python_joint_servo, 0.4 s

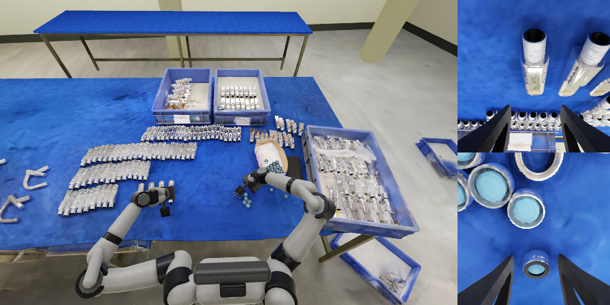R joints 46 157 67 -112 35 7 -60, 475 -152 13, 4 -7 -100, 81 58 0, 41. L joints 39 96 65 -132 -39 -48 -49, 430 308 79, 54 6 -84, -11 99 -1, 45. Camera -69 18 1013, 63 -3 -77, -4 -100 2
right.servo_j([0.798, 2.734, 1.161, -1.951, 0.613, 0.122, -1.049])
right.gripper.move(0.041)
left.servo_j([0.679, 1.684, 1.139, -2.295, -0.677, -0.836, -0.862])
left.gripper.move(0.045)

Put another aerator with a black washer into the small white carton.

right.servo_j([0.794, 2.734, 1.157, -1.951, 0.613, 0.121, -1.045])
right.gripper.move(0.039)
left.gripper.move(0.046)
